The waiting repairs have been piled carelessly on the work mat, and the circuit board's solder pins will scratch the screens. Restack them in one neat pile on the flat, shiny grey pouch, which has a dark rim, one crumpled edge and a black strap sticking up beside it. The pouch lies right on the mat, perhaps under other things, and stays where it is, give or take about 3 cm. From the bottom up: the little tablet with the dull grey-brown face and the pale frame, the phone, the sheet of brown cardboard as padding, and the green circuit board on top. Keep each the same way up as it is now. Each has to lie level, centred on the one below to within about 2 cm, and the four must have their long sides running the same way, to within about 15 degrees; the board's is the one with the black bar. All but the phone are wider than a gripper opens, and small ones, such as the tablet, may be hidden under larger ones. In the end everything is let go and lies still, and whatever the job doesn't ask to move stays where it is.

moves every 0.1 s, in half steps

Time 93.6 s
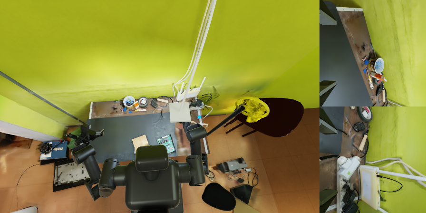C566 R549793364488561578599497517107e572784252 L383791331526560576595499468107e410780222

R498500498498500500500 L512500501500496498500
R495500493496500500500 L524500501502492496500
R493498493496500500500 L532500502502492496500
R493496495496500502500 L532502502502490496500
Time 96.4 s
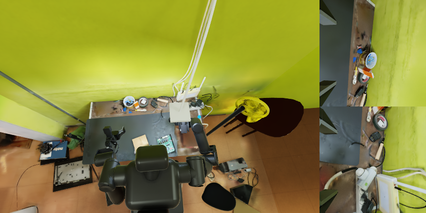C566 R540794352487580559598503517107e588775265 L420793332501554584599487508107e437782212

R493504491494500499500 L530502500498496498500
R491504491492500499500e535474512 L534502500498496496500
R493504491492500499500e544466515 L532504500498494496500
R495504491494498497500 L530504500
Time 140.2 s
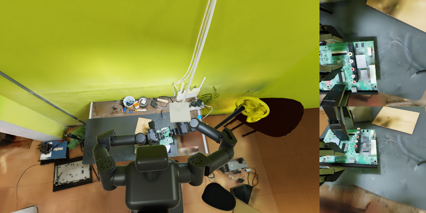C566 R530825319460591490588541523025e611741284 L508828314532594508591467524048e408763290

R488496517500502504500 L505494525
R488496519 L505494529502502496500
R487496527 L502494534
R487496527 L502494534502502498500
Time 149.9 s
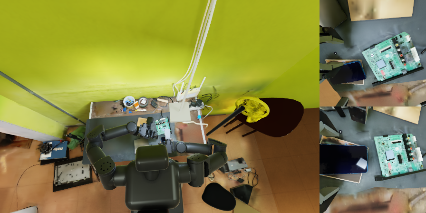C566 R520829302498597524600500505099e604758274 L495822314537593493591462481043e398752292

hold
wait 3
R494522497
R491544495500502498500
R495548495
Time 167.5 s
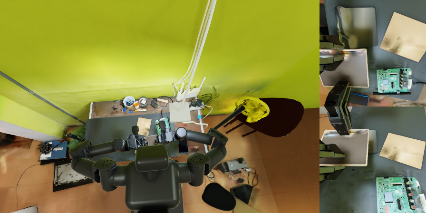C566 R500810302464593493591536518019e601751287 L477810297535593506592464518019e377748266

R470496498500490502500 L484492496502492496500
R464496498498488502500 L480492496502490496500
R464498498498488502500 L480492496500490498500
R464498498500490502500 L480492496500490498500
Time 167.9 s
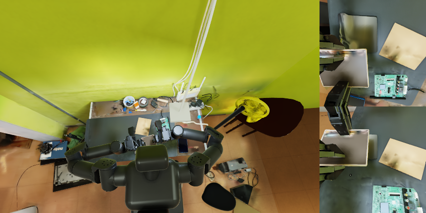C566 R494810303465593491590536525019e596753291 L472810296534593509590464525019e374745262

R466496498500490502500 L480490496502490496500
R466496496498488502500 L480490496502490496500
R474498497498492502500 L488492499502494496500
R474502497498492502500 L488498499502494498500
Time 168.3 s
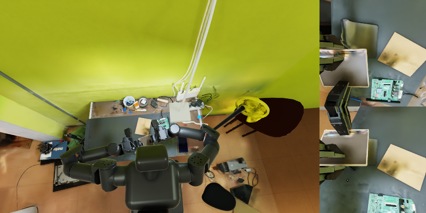C566 R489809303465593489588537530019e590754295 L467810295534593511588464531019e370740257

R472506497498490502500 L486500498502492498500
R466506496498490502500 L482502496500492496500
R466508496498490502500 L480504496500492496500
R466506494498490502500e467496526 L480504496502492498500
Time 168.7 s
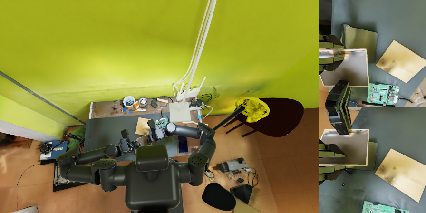C566 R484811303466593487586537536019e585755299 L462811294534593513586464536019e368737254

R474504495498492502500e475492521 L488500497502494498500
R476510495498492502500 L490506497500494498500
R476518495498492502500 L490514499500494498500
R474520495500492500500 L488518499502494498500
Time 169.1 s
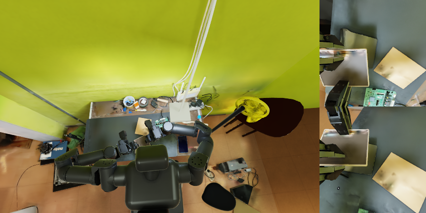C566 R480814304467593485584536540019e580755302 L459814293533593515584464540019e367735251

R474520495498494502500 L488518499502494498500
R479514493498494502500 L492512499
R485518494 L496514500502498498500
R487524494 L500520502502498496500
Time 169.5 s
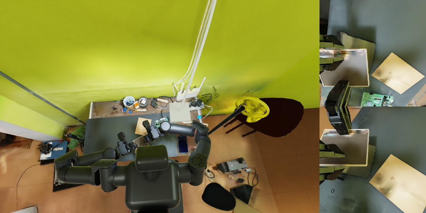C566 R477818304467593484583536543019e576756303 L456818293532593517583464543019e367734250

R489528493498496502500 L500526500500498496500
R489528493 L500526500500498498500
R489528495 L500524500
R491524493498498502500 L502518500502498498500
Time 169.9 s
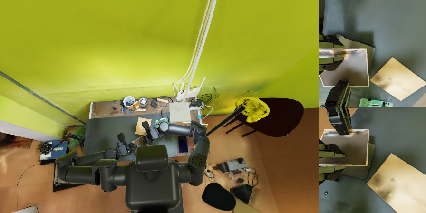C566 R475823304467593484582537544019e574758303 L455823293532593517582464544019e367736250

R495522493 L506518503
R497522494 L508518503
R497522494 L508518503
R497518494 L508516503
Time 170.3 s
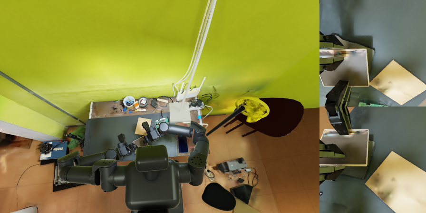C566 R475827304467593484582537544019e573759302 L455828293532593517582464545019e368738250

R497516494498498500500 L508514503e505516495
R495516493 L506512503e505516493
R495514495 L505510505
R497510496 L507506505
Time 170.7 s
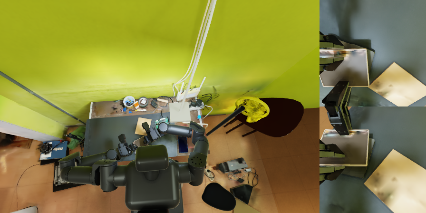C566 R475830304468593483582536545019e572759302 L455831293532593517582464545019e369741249

R497510496 L507504505
R497510494 L508504503
R497512494 L508506503
R497512494 L508506503
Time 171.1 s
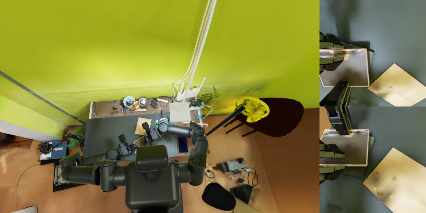C566 R475832304468593483582536545019e571760302 L455833293532593517582464545019e370742249

R497510494 L508506503
R497510494 L508506503
R497508492 L508502501
R497508492 L508502501
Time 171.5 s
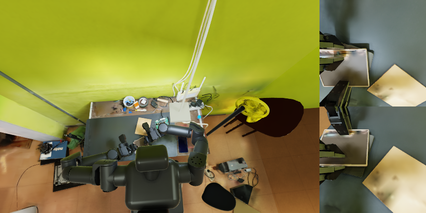C566 R475834304468593483582536545019e571760302 L455834293532593517582464545019e370743250

R497508494 L508504503
R497510494 L508506503500500498500
R497504494498498502510 L508500503500500498511
R497498492498498502510 L508494501500500498511
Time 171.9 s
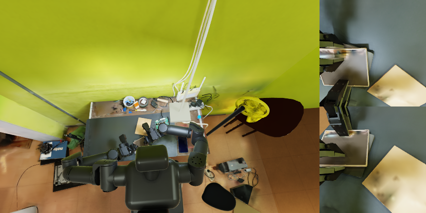C566 R475835304467593483581537545024e571760301 L456835293532593517581463545025e370744250

R498496496498500500520e499508494 L506492503500500498520
R502498500498500500515 L500494504502500500514
R502502500498500500509 L498496504502500500509
R504504500
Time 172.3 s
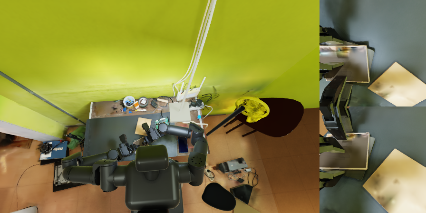C566 R474834303467592481580538546041e571761301 L457834293533593518581462544042e370743250

R504504500
R506504501
R506504501
R504504500
R504502502
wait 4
R506490503502502498506 L498496502
R509478505502502498506 L497492506
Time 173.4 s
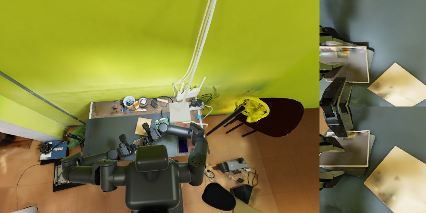C566 R476833304468593482581537545044e572761301 L456833294533593518581462545042e370743250

R505474505502502500505 L497490508500502502500
R511480511 L497490510500504502500
R519486512504502500500 L494492513500506502500
R524488515504504498500 L492492515500506502500
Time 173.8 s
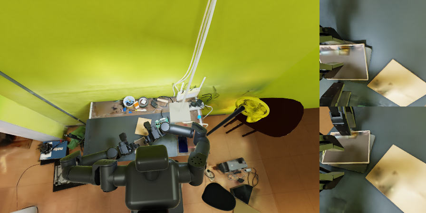C566 R479830306468593484582536544047e575759301 L456831295533593516583463542042e370742251

R523488513504504498500 L490492517500506502500
R521488513504504498500 L490494515
R523490513504504498507 L490496517500504504507
R523494513504504498507 L490496517500506504507
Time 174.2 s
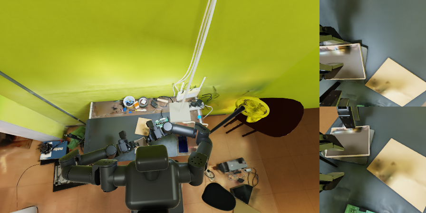C566 R484828308469594487584533542051e580758300 L454830298532594514585465539046e369741252

R525496513504504498505 L492494519500506502505
R525496511504504498500 L492496519500506502500
R527496511504506498500 L492496519500506502500
R525496511504506498500 L492496519500506502500
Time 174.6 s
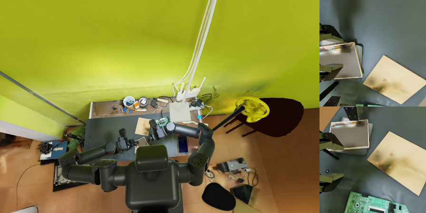C566 R490828311470595491586531540053e584756298 L453829301532594512587466535049e370740254

R525496511 L492496519500506504500
R519496508504502498500 L492496515
R519498506504504498509e516504486 L494496515500506502500
R522498505504504498509e518504482 L492498515500506502500
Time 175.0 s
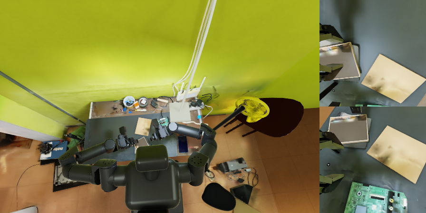C566 R495827313472596494588528539058e588756296 L452828304531594510589467532049e370740255

R528500503502504498506 L491496521500506502500
R528500505504504498500 L492496517500506502500
R527500507504504498500 L491496521502506502500
R526500505502504498500 L490498519500506502500
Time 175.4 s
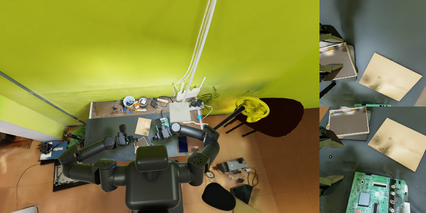C566 R501828314473596497589526537061e592755294 L450827307531595509591468528049e370740257

R526498505504506498500 L490498519500506504500
R520498504 L492498515
R520500500502504498508 L496496516500506502500
R522500501504504498508 L492498515500508502500
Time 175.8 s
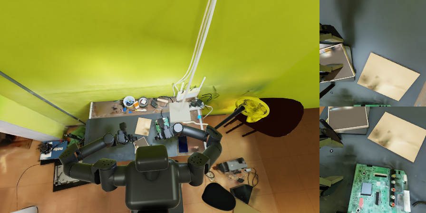C566 R506828315475597500591524534066e596753291 L449827310529595507592470524049e371740259

R526502501504504498506 L491496521500506502500
R528500501502504498500 L492498519500506502500
R526500501504504498500 L491498521500506502500
R526500501504506498500 L489498521500506504500
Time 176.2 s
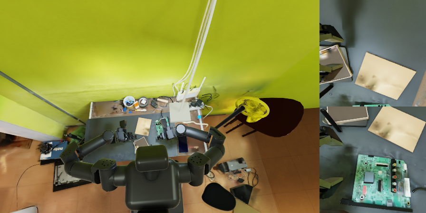C566 R512828316477597504593521532069e600752289 L447826313529596505594471520049e372741262

R526500499502506498500 L491496521502506504500
R520500500 L494498515
R518500498504504498509 L492498515500506502500
R523500497504504498508 L492498517500508502500
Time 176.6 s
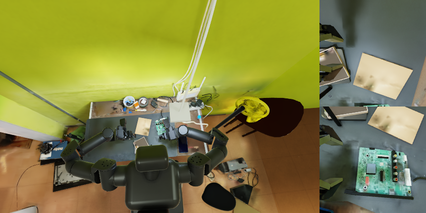C566 R517828316479597507594519529074e603750286 L446826316527596504595472515049e372741264

R527502495502504496506 L491498521500506502500
R527502497504504497500 L492498519500506502500
R527500495504506498500 L492498519500506504500
R527500495502506498500 L492498519500506504500
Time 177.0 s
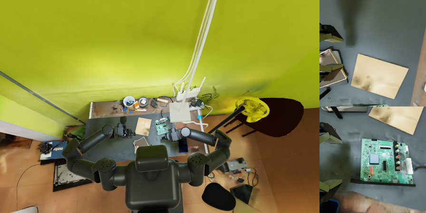C566 R523829316482598510595515526077e607748282 L444825320526597502596474511049e374742267

R527500497502504498500 L492498519500506502500
R519500496502504498500e512500481 L492498515
R519502494502504498508e513500477 L494498515502504502500e507510505
R521502491504504498508 L494500515502506502500e509512509
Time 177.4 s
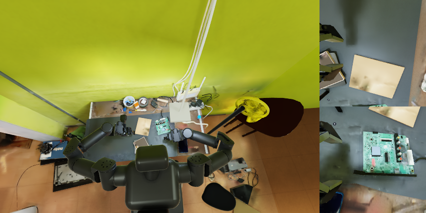C566 R528829315484598512596513523081e610747279 L443825323525597502597475507049e375742269

R527502491504504498506 L492502517500506502500
R526500489502504498500 L490500517500506502500
R525500491502506496500 L492498519500506502500
R525502491502506498500 L494498519500508504500
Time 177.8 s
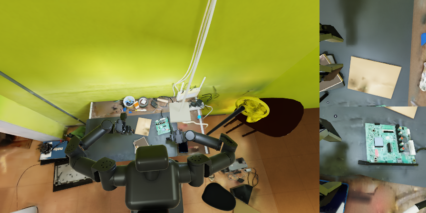C566 R534829314487598515598510519085e613744275 L441824326524597500597476503049e376743271

R525502491502504498500 L494500519500508504500
R521500492502504498500 L494500513
R517500490502504498508 L492502513500504502500
R520502488504504498508 L492502513500506502500
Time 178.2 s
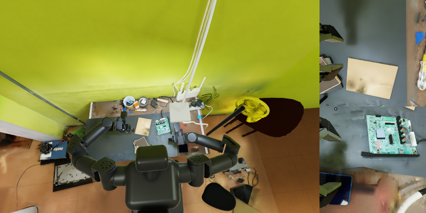C566 R539830313489598518598508516089e616742272 L440824329522597499597478499049e378743275

R524502487502504498506 L492502515502506502500
R524502483502504498500 L492502515502506502500
R524502485502504498500 L492500515500506502500
R522504483502504498500 L492500517500506502500
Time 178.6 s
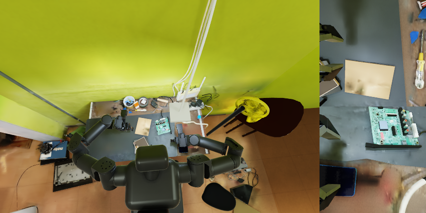C566 R545830311492598520599505513092e618738269 L439824332521598499598479494049e380743277

R522502487502504498500 L492502517500506504500
R518502486500504498500 L495502511500506504500
R516500488500504498507 L495502511
R514500488502502498507 L495502509500504502500
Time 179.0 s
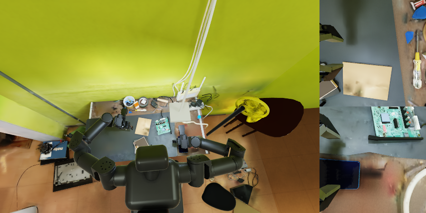C566 R549830309495598521599503510096e620736266 L437824335520598498598480491049e381743280

R514502488502502498506 L495502509
R512502487 L495502509500504502500
R509500489500502500500 L495504507
R509500491 L497504506500504500500
